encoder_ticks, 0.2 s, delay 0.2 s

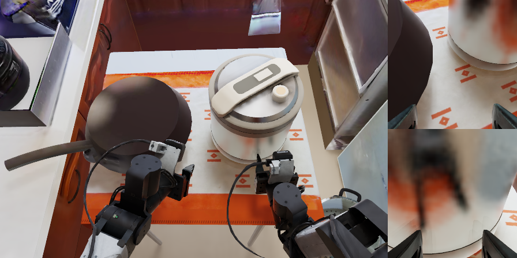R joints 29 93 8 70 22 6, 326 -123 94, 97 10 -24, 10 -99 0, 52. L joints -21 53 32 -15 4 -2, 281 111 165, 73 -34 -59, -38 -92 6, 62. Camera -1 19 852, 49 7 -87, 2 -100 -7
2377,3104,2139,2845,2300,2116,52,1811,2648,2409,1877,2088,2023,62

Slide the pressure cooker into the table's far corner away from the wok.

2326,3088,2117,2862,2174,2084,50,1726,2766,2285,2290,2043,2013,50
